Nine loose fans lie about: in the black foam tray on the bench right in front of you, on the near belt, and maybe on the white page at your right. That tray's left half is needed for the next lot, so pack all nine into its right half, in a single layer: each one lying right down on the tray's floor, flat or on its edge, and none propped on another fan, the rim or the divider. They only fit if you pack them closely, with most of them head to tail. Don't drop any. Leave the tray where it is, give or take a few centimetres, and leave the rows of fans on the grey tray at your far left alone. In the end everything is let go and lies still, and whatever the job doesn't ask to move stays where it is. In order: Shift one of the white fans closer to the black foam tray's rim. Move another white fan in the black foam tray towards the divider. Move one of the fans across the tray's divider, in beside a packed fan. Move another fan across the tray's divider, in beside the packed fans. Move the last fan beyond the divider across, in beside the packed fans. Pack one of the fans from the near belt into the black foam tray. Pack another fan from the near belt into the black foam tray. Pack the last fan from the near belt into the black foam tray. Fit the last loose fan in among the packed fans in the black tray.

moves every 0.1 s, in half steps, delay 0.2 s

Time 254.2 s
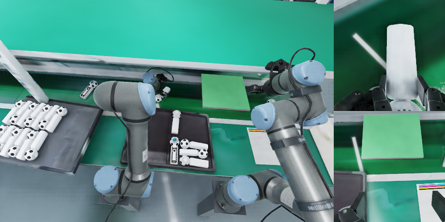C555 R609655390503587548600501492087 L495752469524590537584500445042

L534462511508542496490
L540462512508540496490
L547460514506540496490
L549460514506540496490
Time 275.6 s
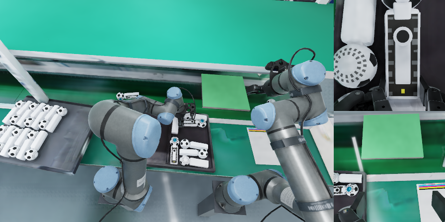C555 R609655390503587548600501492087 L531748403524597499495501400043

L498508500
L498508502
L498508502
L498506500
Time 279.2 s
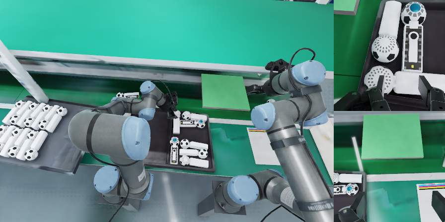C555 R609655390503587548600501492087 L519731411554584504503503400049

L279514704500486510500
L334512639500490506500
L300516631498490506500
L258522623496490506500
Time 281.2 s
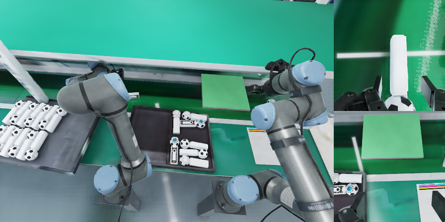C555 R609655390503587548600501492087 L431740464544589509518500402056

L500520500
L502520498
L502520498
L502518498
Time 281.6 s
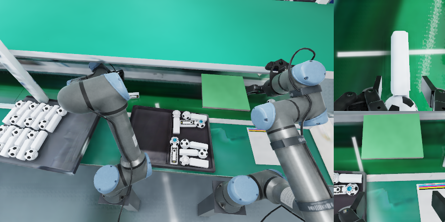C555 R609655390503587548600501492087 L431743464543590509518501402056

L502518498
L502514498
L502514498
L502512498
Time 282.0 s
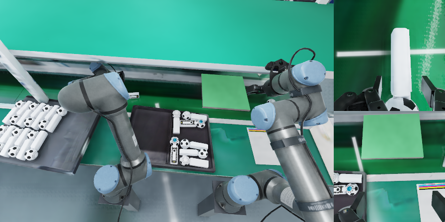C555 R609655390503587548600501492087 L431746464543590509518501402056

L502512498
L502510498
L502510498
L502510498
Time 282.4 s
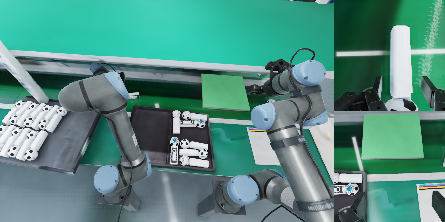C555 R609655390503587548600501492087 L431748464543590509518501402056

L502510498
L502508498
L502506498
L502506498
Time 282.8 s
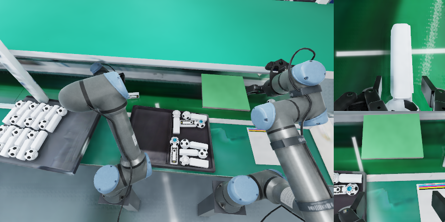C555 R609655390503587548600501492087 L431749464543590509518501402056

L502508498
L502508498
L502506498
L502506498
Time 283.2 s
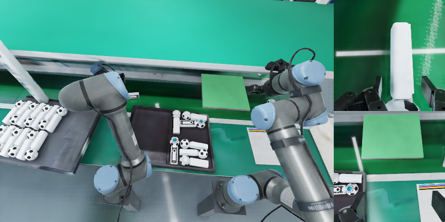C555 R609655390503587548600501492087 L431751464543590509518501402056

L502506498
L502508498
L502508498
L502506498
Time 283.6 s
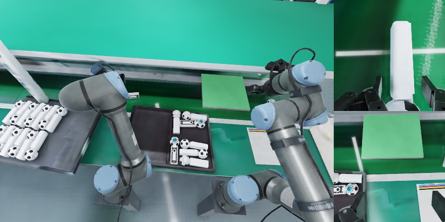C555 R609655390503587548600501492087 L431751464543590509518501402056

L502504498
hold
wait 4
L500500500500500500460
L500500500500500500460
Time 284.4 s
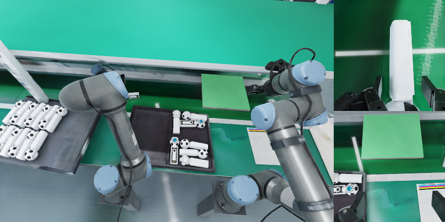C555 R609655390503587548600501492087 L431752464543590509518501402056

L500500500500500500460
L500500500500500500461
L500500500500500500471
L500498500500500500471
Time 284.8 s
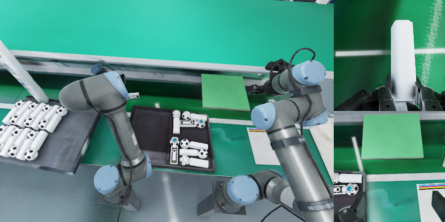C555 R609655390503587548600501492087 L431752464543590509518501402030

L500482500500500500471
L500466500
L506444492507502488490
L513432483511504476490
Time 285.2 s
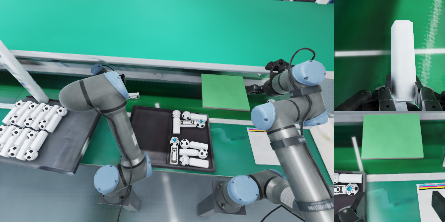C555 R609655390503587548600501492087 L431750463544590508518500402030

L524428465515504467490
L530430455518504465490
L539432442518504463490
L541430436518504461490
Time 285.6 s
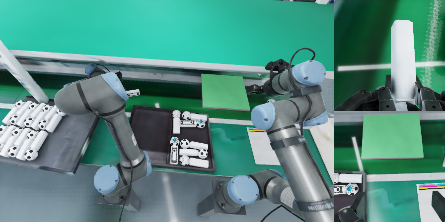C555 R609655390503587548600501492087 L435739458559580514516505401030

L547428428518504463490
L549428424518504463490
L554426418518504463490
L554426414518504463490
